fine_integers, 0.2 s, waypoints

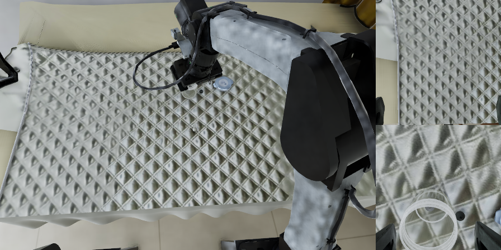R 430 -54 60, 24 11 -96, 38 -92 -1, 68. L 276 278 293, 45 -1 -89, -1 -100 1, 98. Camera 57 -6 556, 44 -5 -90, -6 -100 3
43028,-5420,5965,-29931,-5919,-4040,6756,27641,27809,29331,30444,-82,7191,9811

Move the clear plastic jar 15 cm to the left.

43376,-4924,4559,-29980,-6056,-4050,6806,27636,27800,29343,30440,-83,7194,9820
